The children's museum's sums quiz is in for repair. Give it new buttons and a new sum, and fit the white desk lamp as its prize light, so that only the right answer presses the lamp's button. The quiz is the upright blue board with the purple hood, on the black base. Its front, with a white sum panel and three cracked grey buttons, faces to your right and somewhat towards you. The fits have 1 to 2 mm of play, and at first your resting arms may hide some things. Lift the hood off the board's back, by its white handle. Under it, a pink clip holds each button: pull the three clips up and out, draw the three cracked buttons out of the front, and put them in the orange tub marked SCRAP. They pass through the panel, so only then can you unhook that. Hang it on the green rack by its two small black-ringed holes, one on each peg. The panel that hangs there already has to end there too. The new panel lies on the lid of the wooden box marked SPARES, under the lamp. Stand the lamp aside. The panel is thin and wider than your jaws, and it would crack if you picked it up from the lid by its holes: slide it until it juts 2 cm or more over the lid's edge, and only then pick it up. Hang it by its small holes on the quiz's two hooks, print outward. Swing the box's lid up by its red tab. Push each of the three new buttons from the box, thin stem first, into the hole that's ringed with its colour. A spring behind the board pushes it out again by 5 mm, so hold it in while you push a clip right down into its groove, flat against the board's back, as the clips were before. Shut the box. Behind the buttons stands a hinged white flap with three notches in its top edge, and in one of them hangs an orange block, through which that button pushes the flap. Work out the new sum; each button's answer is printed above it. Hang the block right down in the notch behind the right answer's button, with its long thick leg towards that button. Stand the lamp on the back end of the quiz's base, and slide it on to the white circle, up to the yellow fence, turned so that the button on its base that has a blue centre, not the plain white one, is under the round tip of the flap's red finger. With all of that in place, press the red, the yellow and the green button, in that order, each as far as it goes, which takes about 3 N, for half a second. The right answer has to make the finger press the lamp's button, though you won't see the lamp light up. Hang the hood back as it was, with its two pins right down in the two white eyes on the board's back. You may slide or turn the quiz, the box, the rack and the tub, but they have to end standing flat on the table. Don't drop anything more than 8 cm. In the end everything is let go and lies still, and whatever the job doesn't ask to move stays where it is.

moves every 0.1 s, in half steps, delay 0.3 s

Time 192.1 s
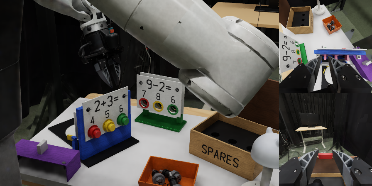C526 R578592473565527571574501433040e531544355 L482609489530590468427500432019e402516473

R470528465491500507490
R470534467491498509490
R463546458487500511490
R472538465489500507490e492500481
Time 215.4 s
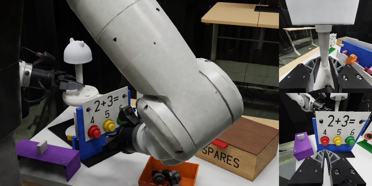C526 R479635453439541567574500567000e516557348 L454620509591530527528501404022e350545456

R500504498 L488538497
L490532499
L490528499500498500490
L492524499
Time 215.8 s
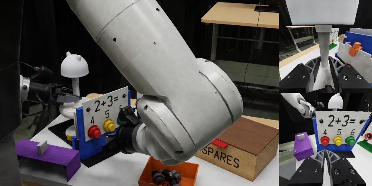C526 R479635453439541567574500567000e516557348 L451630509590531530530502405022e354550453

L494520499
L496514500
L496512500500498500490
L496512500
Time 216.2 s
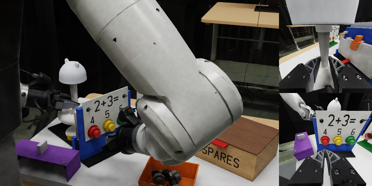C526 R479635453439542567574500567000e516557348 L449635508590531530531502405022e357553452

L496512500
L496510500
L498506500
hold
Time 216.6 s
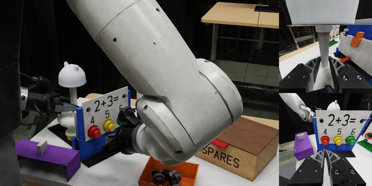C526 R479635453439542567574500567000e516557348 L449637509590531531532502405022e359554452

hold
hold
hold
L502516498
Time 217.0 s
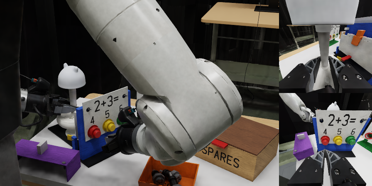C526 R479635453439542567574500567000e516557348 L448638509590531531532502405022e361555451

L502534498
L502532496
L498520500
L505506493
L514502484
L520502476
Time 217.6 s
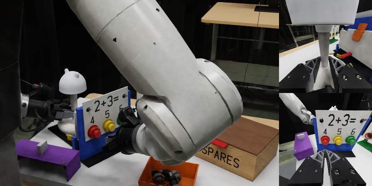C526 R479635453439542567574500567000e516557348 L449642508590530531532502405022e365557450

L514502478
L510502483
L505502489
L503504490
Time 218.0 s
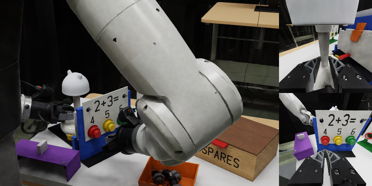C526 R479635453439542567574500567000e516557348 L453642504590530531532502405022e365558449

L505504489
L507504487
L509502487
L507502487
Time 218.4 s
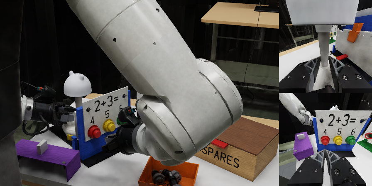C526 R479635453439542567574500567000e516557348 L454642503590530531532502405022e364558449

L501502492
L500502496
L500502496
L500502496
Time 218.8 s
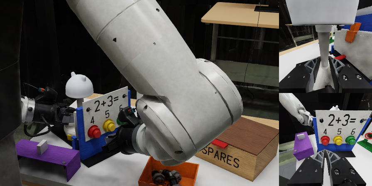C526 R479635453439542567574500567000e516557348 L455642502590530531532502405022e364558449

L502502496
L502502496
L500502496
L500502496
L502502496
L502502496
L500502496
L500502496
L502502496
L502502496500500500516
L500502496500500500516
L500502496498500500512
L498506496
L498506496
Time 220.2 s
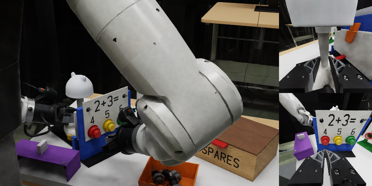C526 R479635453439542567574500567000e516557348 L456642501590530531532502405035e364558449

L496506496
L496506496
L496506498
L494508499
L473502491
L452498481
L433496475500502504500
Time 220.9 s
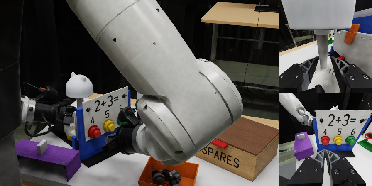C526 R479635453439542567574500567000e516557348 L456642501590530531533501405036e362557449

L430496467500504504500
L435494471500504504500
L454498469505516510500
L470498467512528515500
